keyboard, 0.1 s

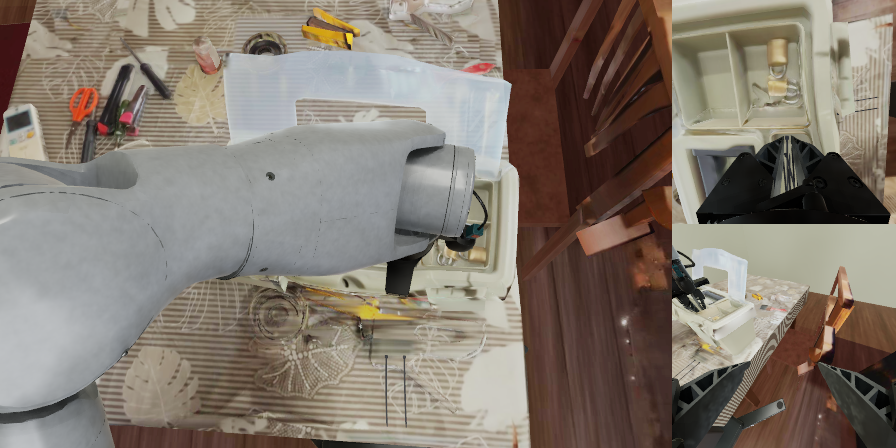R 408 592 86, -29 56 78, 93 -3 37, 78. L 35 699 208, 1 100 9, -17 9 -98, 8. Camera 859, -6 94 33, 100 6 0

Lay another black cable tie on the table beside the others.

L> x8
